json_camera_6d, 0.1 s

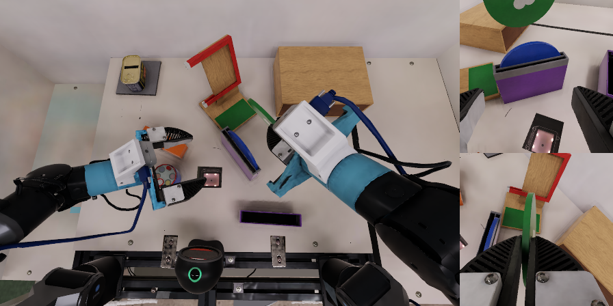R 90 -46 378, -36 -46 81, 68 -73 -12, 7. L -81 15 461, 87 -18 46, 33 91 -26, 89. Camera 585, -1 -28 -96
{"right": {"position": [0.090, -0.046, 0.378], "rotation": [-0.644, -0.508, -0.572, 0.677, -0.727, -0.117], "gripper": 0.007}, "left": {"position": [-0.081, 0.015, 0.461], "rotation": [0.371, -0.378, -0.848, 0.326, 0.908, -0.263], "gripper": 0.089}}

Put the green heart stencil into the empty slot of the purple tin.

{"right": {"position": [0.042, -0.039, 0.323], "rotation": [-0.436, -0.701, -0.564, 0.795, -0.594, 0.124], "gripper": 0.000}, "left": {"position": [-0.081, 0.015, 0.461], "rotation": [0.371, -0.378, -0.848, 0.326, 0.908, -0.262], "gripper": 0.090}}
